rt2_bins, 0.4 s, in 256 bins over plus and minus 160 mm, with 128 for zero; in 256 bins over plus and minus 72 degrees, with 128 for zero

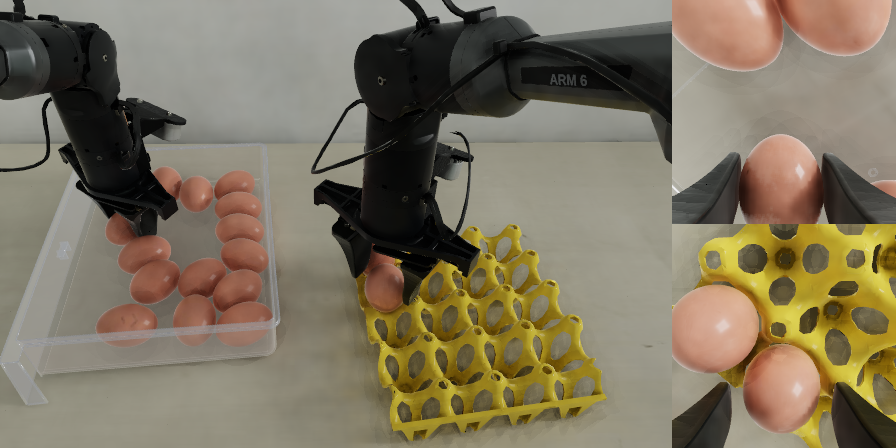R 385 -54 67, 2 1 -100, -60 -80 -2, 53. L 506 238 36, 11 2 -99, -55 -83 -8, 42. Camera 14 3 457, 75 -1 -66, -1 -100 1

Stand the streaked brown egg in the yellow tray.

0 121 134 162 139 115 136 119 116 114 173 119 125 144 163
